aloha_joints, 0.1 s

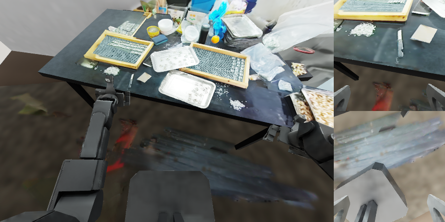R joints 14 50 7 -103 -57 -44 70, 364 -448 67, 8 -5 -100, -50 -86 0, 99. L joints 6 -9 0 86 1 -1 -34, 613 273 97, 85 8 -52, 1 -99 -14, 99. Torso joints 34. Base. Camera 220 24 602, 49 0 -87, 0 -100 0
[0.112, -0.158, 0.002, 1.507, 0.018, -0.014, -0.602, 0.99, 0.242, 0.873, 0.129, -1.791, -0.988, -0.767, 1.218, 0.99, 0.034, 0.000, 0.000, 0.000]

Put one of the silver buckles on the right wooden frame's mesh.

[0.113, -0.159, 0.002, 1.507, 0.019, -0.013, -0.602, 0.99, 0.241, 0.872, 0.129, -1.791, -0.987, -0.767, 1.219, 0.99, 0.034, 0.009, 0.005, 0.005]
